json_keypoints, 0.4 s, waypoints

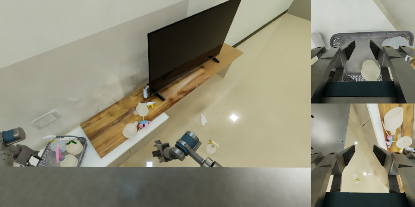R 345 -10 159, 34 21 -92, 89 25 38, 53. L 283 705 106, 2 14 -99, 100 -9 0, 43. Base. Camera 53 0 1041, 59 0 -81, 0 -100 0
{"right": {"points": [304.5, -35.5, 269.0, 312.5, -18.9, 145.0, 377.3, -1.1, 172.9]}, "left": {"points": [281.5, 687.4, 224.3, 314.5, 701.7, 105.6, 252.3, 707.6, 105.5]}, "base": [0.0, 0.0, 0.000]}

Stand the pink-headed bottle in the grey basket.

{"right": {"points": [304.3, -35.6, 269.0, 312.0, -19.0, 144.8, 377.8, -1.0, 173.2]}, "left": {"points": [312.6, 681.6, 180.9, 345.0, 693.7, 61.9, 282.6, 698.6, 61.8]}, "base": [0.0, -0.1, 0.000]}
